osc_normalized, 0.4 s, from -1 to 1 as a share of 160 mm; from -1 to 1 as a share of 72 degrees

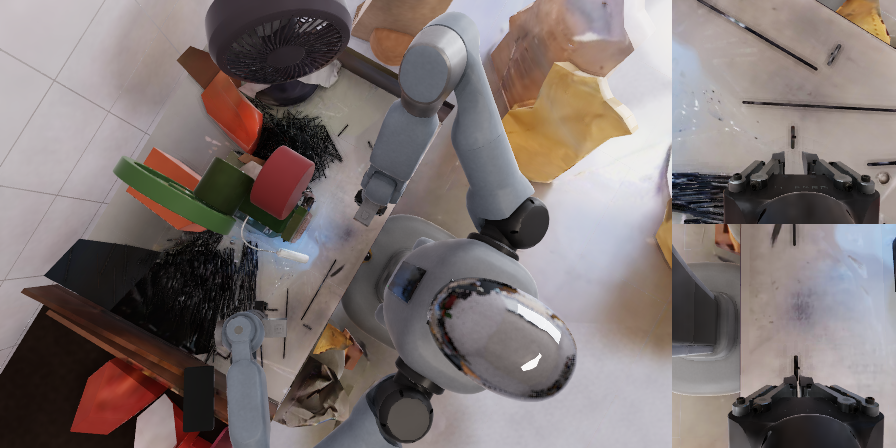R 239 -125 29, -1 14 -99, 100 0 -1, 4. L 341 285 31, 0 0 -100, -50 86 0, 21. Camera 272 3 1272, 2 -4 -100, -86 -51 0

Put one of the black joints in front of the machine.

[0.004, -0.002, -0.053, 0.000, 0.000, 0.000, 1.00, -0.020, -0.009, -0.045, 0.000, 0.000, 0.000, 0.62]
